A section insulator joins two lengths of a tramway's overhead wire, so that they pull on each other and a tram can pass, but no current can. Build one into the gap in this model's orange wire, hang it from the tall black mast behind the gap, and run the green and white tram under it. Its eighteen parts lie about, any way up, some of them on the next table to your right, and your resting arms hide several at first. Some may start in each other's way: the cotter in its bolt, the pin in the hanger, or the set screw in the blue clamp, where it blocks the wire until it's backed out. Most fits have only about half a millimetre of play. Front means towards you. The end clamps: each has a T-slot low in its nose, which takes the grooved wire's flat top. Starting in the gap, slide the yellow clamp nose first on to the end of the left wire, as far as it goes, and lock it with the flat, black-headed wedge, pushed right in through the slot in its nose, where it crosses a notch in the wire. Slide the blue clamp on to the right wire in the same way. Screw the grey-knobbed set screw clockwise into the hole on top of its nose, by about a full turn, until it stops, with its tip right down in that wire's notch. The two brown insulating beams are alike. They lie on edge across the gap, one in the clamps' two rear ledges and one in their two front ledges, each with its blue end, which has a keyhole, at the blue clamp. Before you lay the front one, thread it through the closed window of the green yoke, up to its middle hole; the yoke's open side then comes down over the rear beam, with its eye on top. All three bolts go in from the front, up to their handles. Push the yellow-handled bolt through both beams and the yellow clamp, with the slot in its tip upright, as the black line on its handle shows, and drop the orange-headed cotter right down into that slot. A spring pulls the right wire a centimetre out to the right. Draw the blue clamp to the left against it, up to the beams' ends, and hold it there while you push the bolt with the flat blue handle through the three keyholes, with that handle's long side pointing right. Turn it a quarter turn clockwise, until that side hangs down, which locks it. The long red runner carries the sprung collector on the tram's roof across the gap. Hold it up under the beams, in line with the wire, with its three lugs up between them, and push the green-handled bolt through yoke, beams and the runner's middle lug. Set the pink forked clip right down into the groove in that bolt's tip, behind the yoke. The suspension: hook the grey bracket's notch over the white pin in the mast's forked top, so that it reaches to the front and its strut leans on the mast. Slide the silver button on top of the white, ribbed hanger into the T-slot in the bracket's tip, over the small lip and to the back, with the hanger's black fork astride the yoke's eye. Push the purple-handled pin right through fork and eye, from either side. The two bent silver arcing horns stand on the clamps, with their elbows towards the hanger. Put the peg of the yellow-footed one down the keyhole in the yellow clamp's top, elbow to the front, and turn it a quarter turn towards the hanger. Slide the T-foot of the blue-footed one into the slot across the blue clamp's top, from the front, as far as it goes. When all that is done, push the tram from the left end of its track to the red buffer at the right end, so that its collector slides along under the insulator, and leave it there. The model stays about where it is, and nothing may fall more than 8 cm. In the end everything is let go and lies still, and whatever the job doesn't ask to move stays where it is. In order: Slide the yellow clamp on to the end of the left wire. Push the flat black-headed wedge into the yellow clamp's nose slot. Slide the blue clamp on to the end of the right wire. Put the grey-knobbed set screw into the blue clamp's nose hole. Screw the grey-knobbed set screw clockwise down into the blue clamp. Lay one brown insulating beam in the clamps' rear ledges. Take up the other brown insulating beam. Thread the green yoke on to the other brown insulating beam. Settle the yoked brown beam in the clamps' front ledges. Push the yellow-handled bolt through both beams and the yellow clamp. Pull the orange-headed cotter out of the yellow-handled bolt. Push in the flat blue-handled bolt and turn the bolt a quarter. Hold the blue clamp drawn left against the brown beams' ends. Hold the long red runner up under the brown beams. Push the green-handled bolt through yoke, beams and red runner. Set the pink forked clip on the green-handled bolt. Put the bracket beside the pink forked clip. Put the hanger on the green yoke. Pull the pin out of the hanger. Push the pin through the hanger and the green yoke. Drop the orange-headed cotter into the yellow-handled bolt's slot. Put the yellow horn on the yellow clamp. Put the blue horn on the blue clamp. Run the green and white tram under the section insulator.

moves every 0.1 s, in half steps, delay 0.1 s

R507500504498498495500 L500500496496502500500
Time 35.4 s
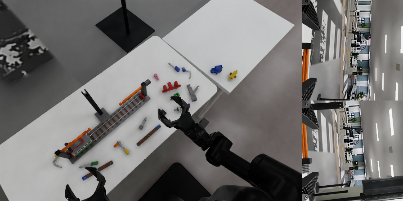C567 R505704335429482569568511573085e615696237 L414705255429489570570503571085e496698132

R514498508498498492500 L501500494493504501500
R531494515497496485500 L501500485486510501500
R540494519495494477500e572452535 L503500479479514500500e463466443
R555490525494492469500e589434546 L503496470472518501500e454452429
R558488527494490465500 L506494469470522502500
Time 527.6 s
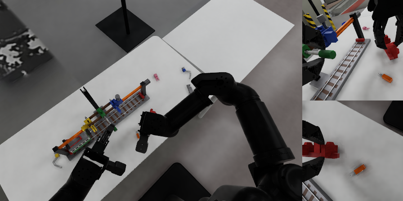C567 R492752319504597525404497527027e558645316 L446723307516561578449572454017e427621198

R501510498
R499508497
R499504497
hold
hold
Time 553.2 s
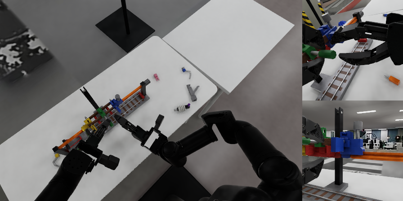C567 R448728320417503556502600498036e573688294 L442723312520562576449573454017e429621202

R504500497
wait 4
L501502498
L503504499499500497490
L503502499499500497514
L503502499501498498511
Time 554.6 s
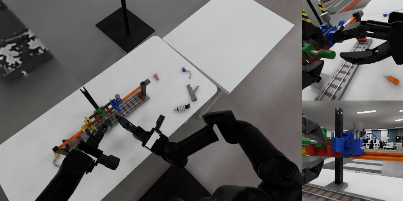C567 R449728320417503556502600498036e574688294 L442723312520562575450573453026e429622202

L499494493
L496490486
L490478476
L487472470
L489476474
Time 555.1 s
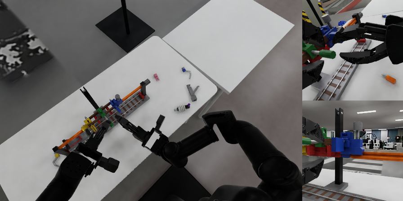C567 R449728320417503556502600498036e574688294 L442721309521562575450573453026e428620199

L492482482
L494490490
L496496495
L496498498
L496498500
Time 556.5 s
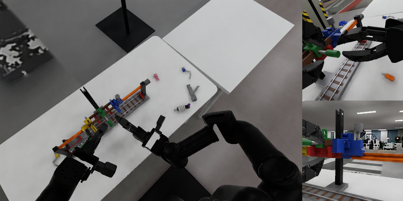C567 R449728319417502556502600499020e574688294 L440718305520562576452573452026e426617194

R516486438500500500490 L499492477499484481500
R513484430 L496490470500480475500
R510484428 L496488466501478473500
R498486449 L495486463500476470500
R490492469e495512484 L497484464500476470500
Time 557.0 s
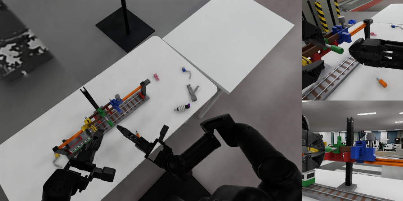C567 R452724305417502556502600499000e574691291 L438716297518559578476580445026e423618184

R482494495e495508488 L494484465499476472500
R482502508 L495486463499476472500
R483500514 L495486463500476470500
R485498510 L495486463500476470500
R490498506 L495486463499476472500
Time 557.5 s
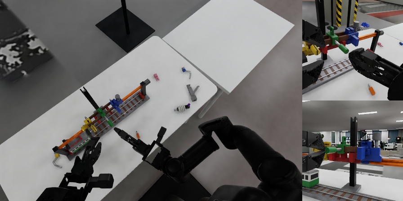C567 R449723304417503556502600499000e572692289 L435713287515556582510581443026e421619170

R494498503 L495486463499476472500
R496498503 L493488462499476472500
R497498501 L493490462499476472500
R497498501 L494490460499474472500
L494488460499474472500
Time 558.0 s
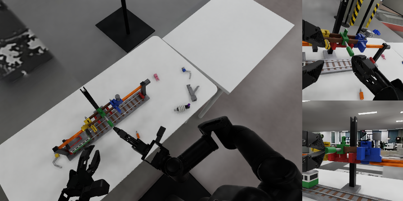C567 R449723304417503556502600499000e572692289 L433710278510553584542574448026e421622156

L496488461499476472500
L495488463499476472500
L493488462499476472500
L493488462500476470500
L493488462500476470500
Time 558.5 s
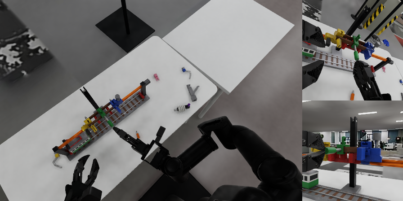C567 R448723304417502556502600499000e572692289 L431708268504552585570560460026e424625141

L493488462499476472500
L493486462499474472500
L495486463499474472500
L495486463499476472500
L494486465499476472500
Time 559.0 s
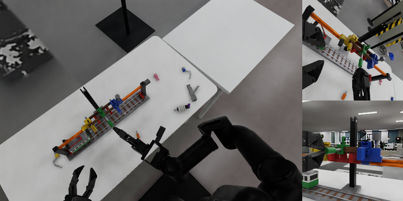C567 R448723304417503556502600499000e572692289 L428706258498553585590538478026e431631126

L491484466501476473500
L491480467501476473500
L490482469500478475500
Re507504495 L491482475502482480500
Re507504495 L493486480501484485500
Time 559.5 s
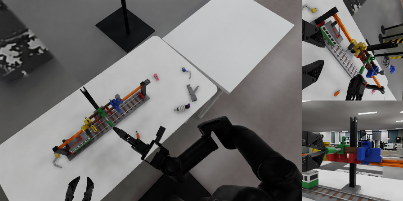C567 R448723304417502556502600499000e572692289 L426703248494555583599515498026e441640114

L497490489500490491500
L495490493500492496500
L494492490499492493500
L495492488500492491500
L495492488500492491500
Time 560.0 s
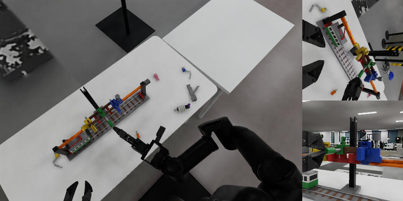C567 R448723304417502556502600499000e572692289 L426702245491556582600505507026e445643111

L495494488500492491500
L494492490501492494500e508496493
L494494494501494498500e502494496
hold
hold
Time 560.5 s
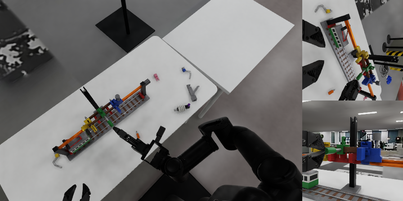C567 R448723304417502556502600499000e572692288 L425701242490556582599500512026e447644109

hold
R497500505
R494502511
R493500512
R492496511
R493496508
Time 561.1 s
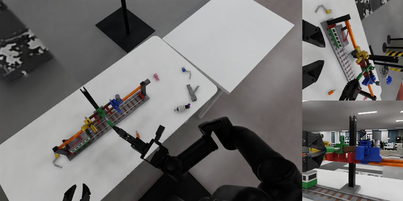C567 R447724306417503556502600499000e572692289 L425701242490556582599500513026e447644109

R493496508
R493498508
R494496511
R494496511
R494496511
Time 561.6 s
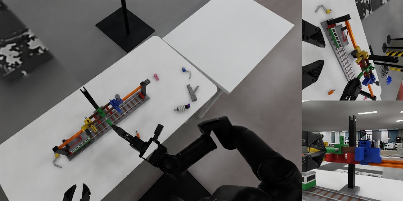C567 R446723307417503556502600499000e571692289 L425701242490556582599500513026e447644109

R496498507
R499498506
R500498504
R500498504
R500498504
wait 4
R498500504
R496500507498500499500
R493500508
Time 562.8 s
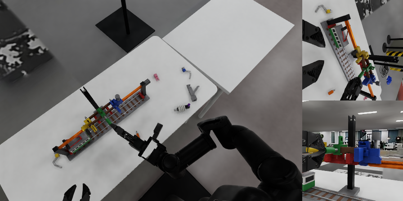C567 R445723308417503556502600498000e570691289 L425701242490556582599500513026e447644109

R493498508
R494500506
R494500506
R493500508
R493498505
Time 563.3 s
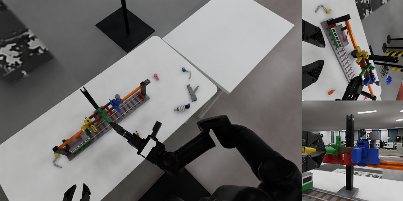C567 R444723310417503556503600498000e570691290 L425701242490556582599500513026e447644109

hold
hold
hold
R499502497
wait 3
R497502501
R494502503
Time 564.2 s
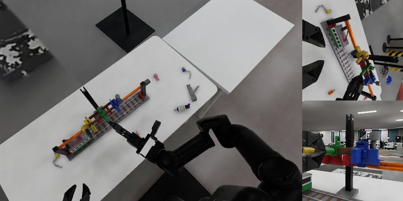C567 R443722311417503556503600498000e569691290 L425701242490556582599500513026e447644109

R494500506
R495496509
R495496509
R494496511
R495496509
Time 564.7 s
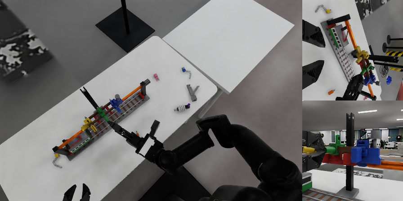C567 R442723311417504555503600498000e569690290 L425701242490556582599500513026e447644109

R497494510
R499494511
R499494511
R499494511
R499494511
R499494511
R499494511
R499494511
R499494511
R499494511
R499494511
R499494511
R504496502500500500500
R508500493
R516500488
R519502486
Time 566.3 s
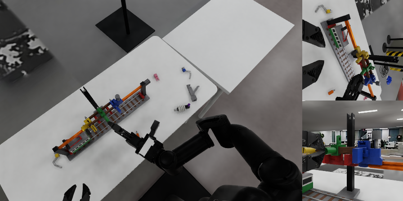C567 R442722311417504555503600497000e569691290 L425701242490556582599500513026e447644109

R519504486
R516502488
R514502492
R514502492
R514502492
